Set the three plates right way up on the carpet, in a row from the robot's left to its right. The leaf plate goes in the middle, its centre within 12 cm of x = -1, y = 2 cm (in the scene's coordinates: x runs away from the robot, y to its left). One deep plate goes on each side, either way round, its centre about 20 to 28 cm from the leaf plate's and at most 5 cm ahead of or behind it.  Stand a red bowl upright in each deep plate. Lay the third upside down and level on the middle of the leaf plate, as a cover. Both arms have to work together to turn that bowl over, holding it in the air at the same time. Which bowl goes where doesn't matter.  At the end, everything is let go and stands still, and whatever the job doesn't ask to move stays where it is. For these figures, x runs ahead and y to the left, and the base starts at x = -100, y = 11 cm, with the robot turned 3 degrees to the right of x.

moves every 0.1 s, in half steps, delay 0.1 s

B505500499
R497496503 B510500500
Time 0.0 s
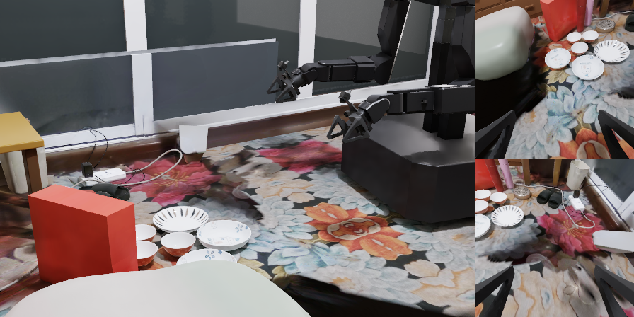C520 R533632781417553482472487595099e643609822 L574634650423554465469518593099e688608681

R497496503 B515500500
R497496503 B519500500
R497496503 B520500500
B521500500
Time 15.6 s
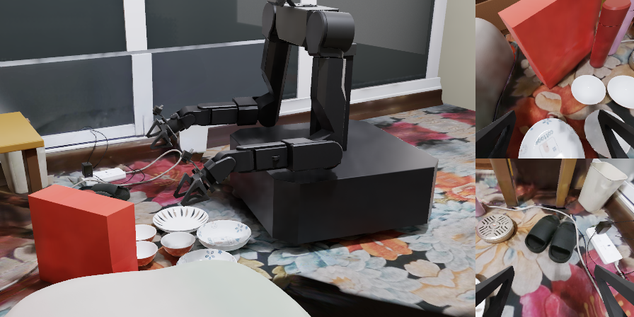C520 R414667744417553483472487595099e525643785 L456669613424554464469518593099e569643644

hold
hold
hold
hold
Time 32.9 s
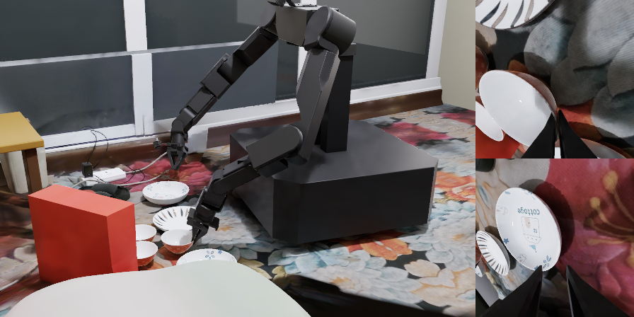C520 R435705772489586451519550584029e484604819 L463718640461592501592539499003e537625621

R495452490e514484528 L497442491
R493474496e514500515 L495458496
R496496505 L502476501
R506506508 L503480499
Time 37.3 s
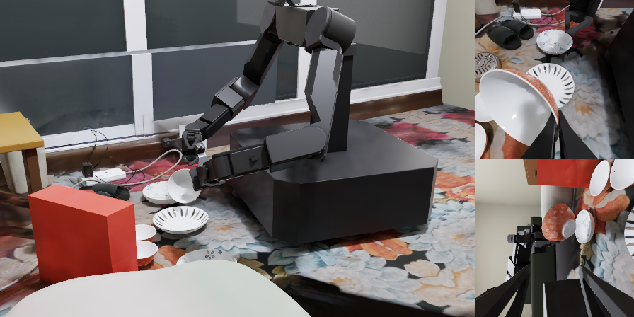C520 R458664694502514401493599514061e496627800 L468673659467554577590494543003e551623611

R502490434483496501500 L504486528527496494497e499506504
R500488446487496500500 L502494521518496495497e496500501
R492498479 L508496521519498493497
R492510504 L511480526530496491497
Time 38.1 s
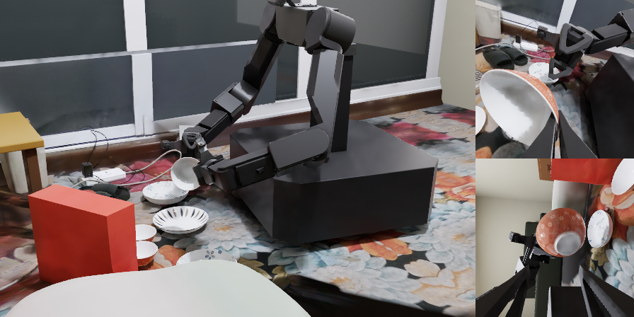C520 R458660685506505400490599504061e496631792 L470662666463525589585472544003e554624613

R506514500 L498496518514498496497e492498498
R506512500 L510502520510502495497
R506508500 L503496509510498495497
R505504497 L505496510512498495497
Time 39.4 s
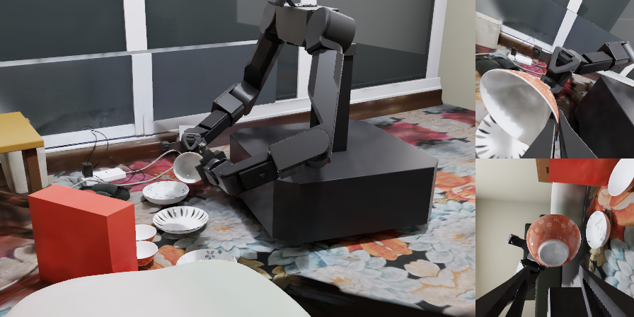C520 R458662685505505400492600505061e497631792 L470658671460510591582460541003e554625613

hold
hold
hold
hold
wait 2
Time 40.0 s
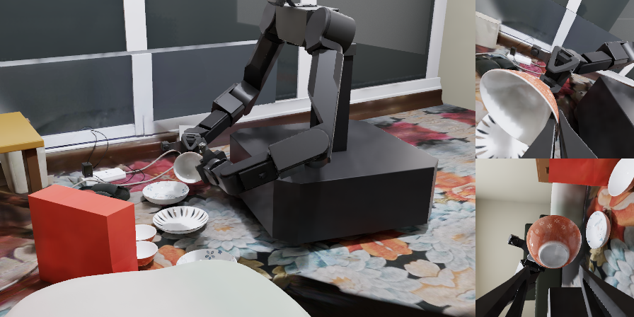C520 R458662685505505400492600505061e497631792 L470658671460510591582460540003e554625613

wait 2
R504504487
R506504475
R510504469
R509502471
R505504478
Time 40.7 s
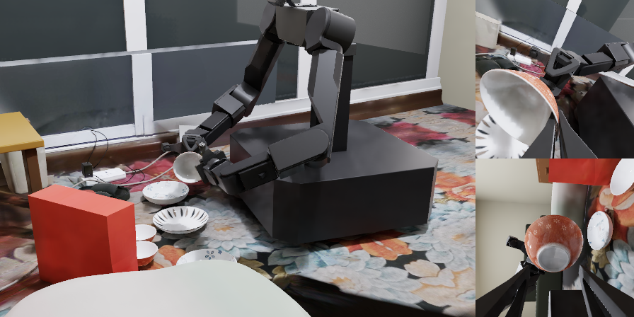C520 R459662682504505400492600504061e497632789 L470658671460510591582460540003e554625613

R502506480
R505504478
R507504477
R507504477
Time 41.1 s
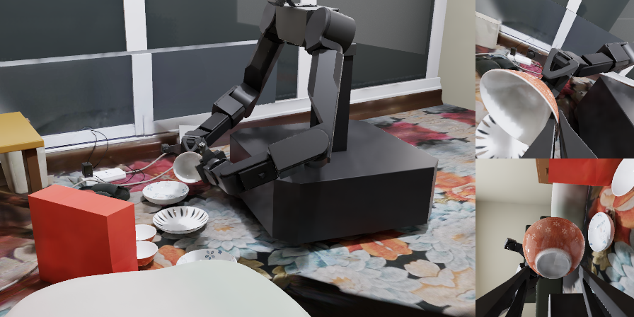C520 R459662679504504400492600504061e497633787 L470658671460510591582460540003e554625613

R506504481
R504504487
R504504493
R506504495
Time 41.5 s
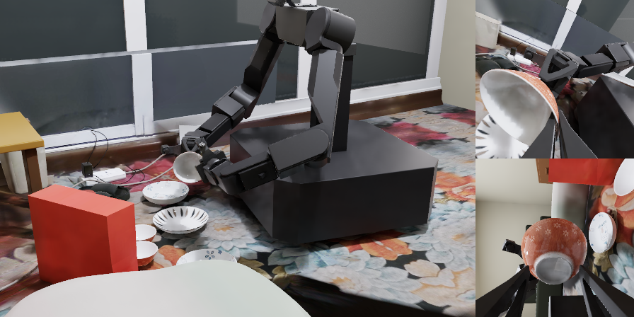C520 R459662677504504400493600504061e496633785 L470658671460510591582460540003e554625613

R506504494
R506502494
R504502495
hold
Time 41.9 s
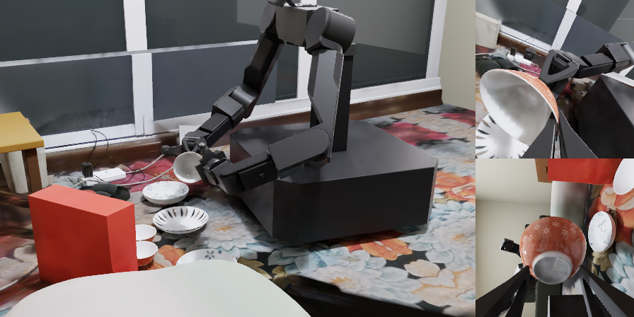C520 R460663677504505400492600505061e496633785 L470658671460510591582460540003e554625613

hold
hold
hold
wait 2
R500502500500498500460
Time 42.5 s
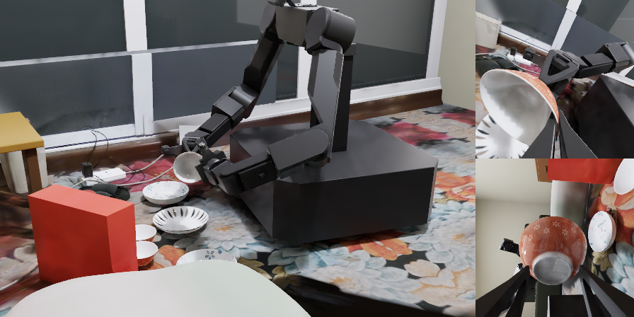C520 R460663676505505400492600505061e496633785 L470658671460510591582460540003e554625613

R500502500500498500460
R498502499500500500460
R499502502501500498460
R499502502501500498460
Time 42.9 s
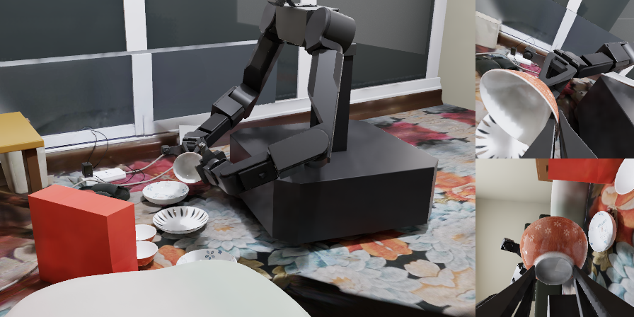C520 R460662676505505400492600505046e496633785 L470658671460510591582460540003e554625613

R499502502500500500460
hold
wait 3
L500502500500500500527
L500502500500500500527
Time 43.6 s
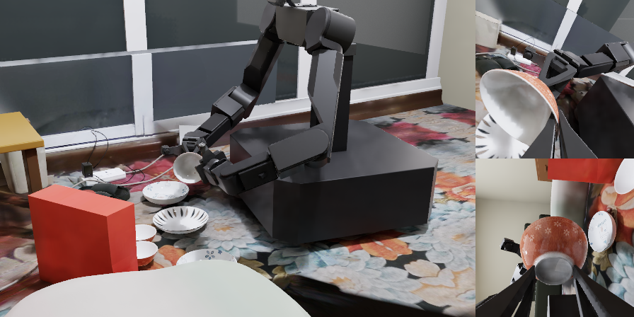C520 R460663676505505400492600505046e496633785 L470658671460510591582460540006e554625613

L500502500500500500521
hold
hold
hold
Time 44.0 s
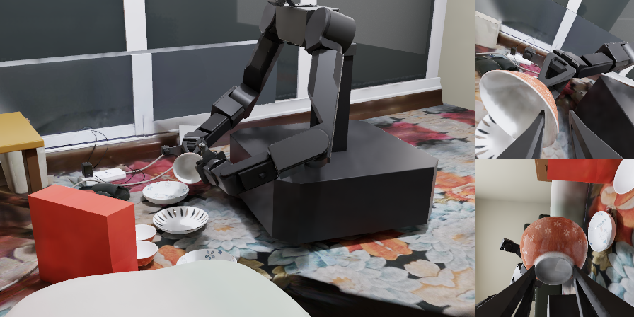C520 R460663676505505400492600505046e496633785 L470658671460510591582460540029e554625613

hold
L504500487
L510498474
R499500508 L518500451
R500500519 L524498432
R491516520516502501490 L521518427500484485505
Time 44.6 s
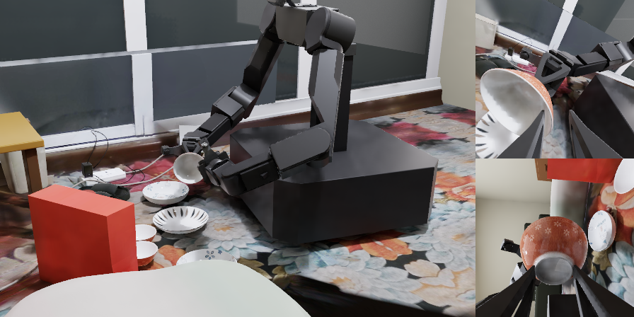C520 R460663676506506400492600505046e495632785 L473657667463509592584460538029e555623611

R486528519532504500490 L518534430502472473505
R489526513535500503490 L538558445500474466500e551480470
R489514503532498506490 L553568458501476465500
R481510500534498506490 L546556460500478466500
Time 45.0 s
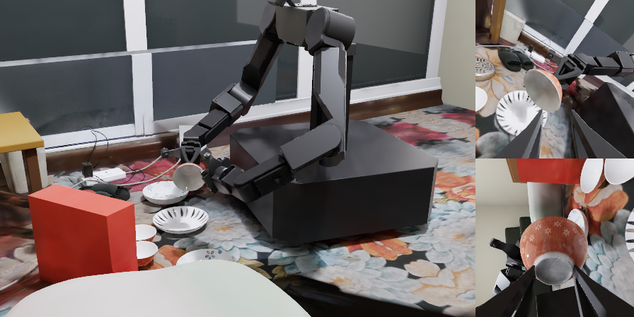C520 R458672681503528404496596528046e493630789 L474661653447514583568448552033e562619605

R482514503534498505490 L539546458504478468500
R484518505534498506490 L540550458504478468500
R484520503534498505490 L541554456502476467500
R484520503534498505490 L545552458502476467500
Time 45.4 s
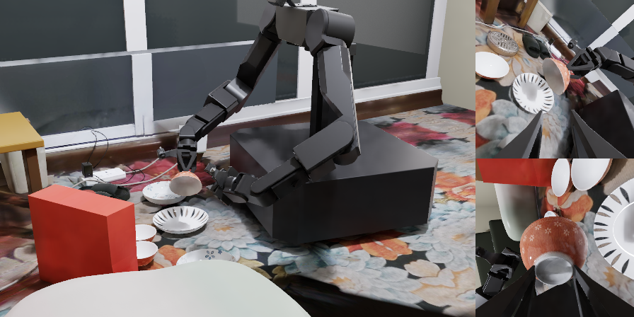C520 R455678683503553415495585553046e487626788 L478669643436524573544434561033e570616602

R483516501534498505490 L542548459504476468500
R486516498534500505490 L540546458503476470500
R491516489532498504490 L540548458503476470500
R497514482531496501490 L540546458504476468500
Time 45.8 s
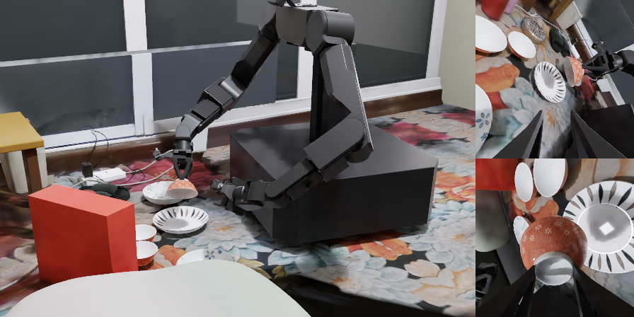C520 R451685687501575434496566575045e481623784 L483677633430537560517426565033e576614600

R491518489535498503490 L539544456504476468500
R485524495537500503490 L535538456503476470500
R485530500537500503490 L533538456503474471500
R487540500537500503490 L531536455503474471500e529498503
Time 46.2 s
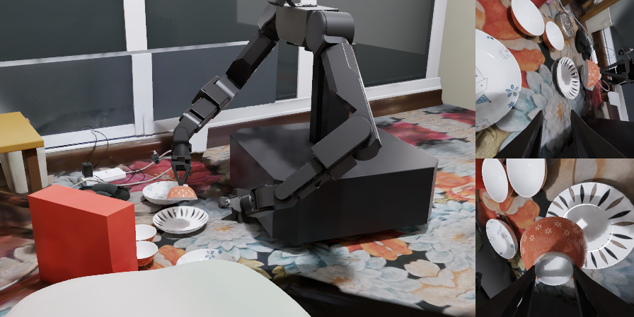C520 R450689687501589454495546589045e476620774 L488686624429551548488423563033e580612599

R487548500537500501490 L533538454503474470500
R489548501540502500490e481476408 L533538450505472472500
R489544501541502503490 L535542450505474472500
R490538499539502502490 L536546444503472470500
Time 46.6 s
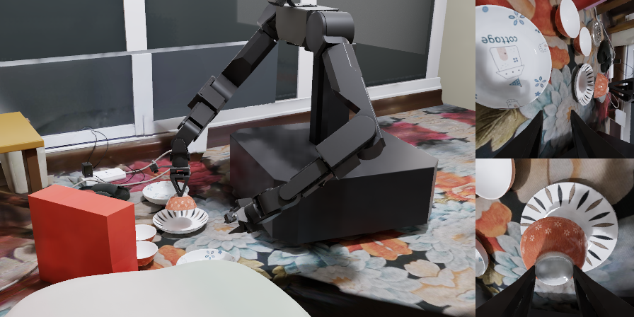C520 R449698688501598479495521598045e473616758 L492693615433564537461427556033e583611599

R492540499539502502490 L538548439501472469500
R492528504527502502490 L528530458500484481500
R489510507511502504490 L520524462501484484500
R486500510 L517524461502480482500
